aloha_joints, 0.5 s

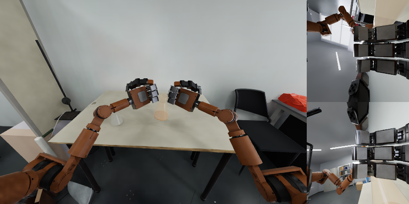R joints 146 -77 -106 -73 59 43 89, 641 -104 316, -52 62 59, -19 -76 62, 0, tips -139 -63 118, -97 -60 100, -71 -82 99, -48 -105 86. L joints -132 -89 -73 79 -52 -38 97, 640 -9 325, -61 -57 55, 19 -78 -59, 0, tips -137 72 115, -97 67 101, -69 87 98, -44 108 88. Torso joints 395. Camera 80 2 530, 87 0 -50, 0 -100 0
[-2.309, -1.559, -1.266, 1.374, -0.908, -0.657, 1.700, 0.00, -0.137, 0.072, 0.115, -0.097, 0.067, 0.101, -0.069, 0.087, 0.098, -0.044, 0.108, 0.088, 2.552, -1.344, -1.848, -1.277, 1.027, 0.752, 1.550, 0.00, -0.139, -0.063, 0.118, -0.097, -0.060, 0.100, -0.071, -0.082, 0.099, -0.048, -0.105, 0.086, 0.395]

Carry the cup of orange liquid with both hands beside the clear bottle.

[-2.158, -1.310, -1.383, 1.710, -0.967, -0.780, 1.567, 0.00, -0.137, 0.072, 0.115, -0.097, 0.067, 0.100, -0.069, 0.088, 0.099, -0.044, 0.108, 0.088, 2.578, -1.566, -1.886, -1.215, 0.857, 0.722, 1.583, 0.00, -0.139, -0.063, 0.118, -0.097, -0.060, 0.100, -0.071, -0.082, 0.098, -0.048, -0.105, 0.087, 0.395]
